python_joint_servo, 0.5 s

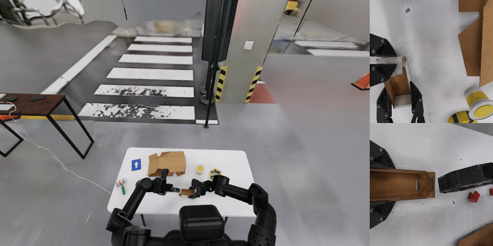R joints -62 -34 99 -85 -41 19 25, 413 8 16, 3 61 -79, 100 -5 0, 50. L joints -24 35 -26 -89 94 68 25, 419 106 51, 18 -55 -81, -17 -83 53, 13. Camera -52 58 1299, 70 1 -71, 3 -100 2
right.servo_j([-1.090, -0.594, 1.724, -1.479, -0.709, 0.335, 0.445])
right.gripper.move(0.050)
left.servo_j([-0.411, 0.617, -0.455, -1.553, 1.647, 1.191, 0.434])
left.gripper.move(0.013)

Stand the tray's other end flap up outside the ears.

right.gripper.move(0.042)
left.servo_j([-0.433, 0.614, -0.529, -1.458, 1.466, 1.139, 0.033])
left.gripper.move(0.054)
